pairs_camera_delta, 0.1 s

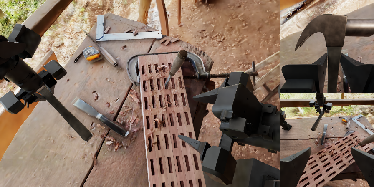R 104 49 339, -68 -4 73, 44 -82 37, 86. L -312 6 563, -1 42 91, 67 -67 31, 22. Camera 610, 0 -41 -91

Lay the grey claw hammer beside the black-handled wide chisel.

R: position x=+0 y=+0 z=+0 | L: position x=-9 y=+23 z=-5 rotation rx=+0.6 ry=+6.0 rz=+13.2 grip=-22
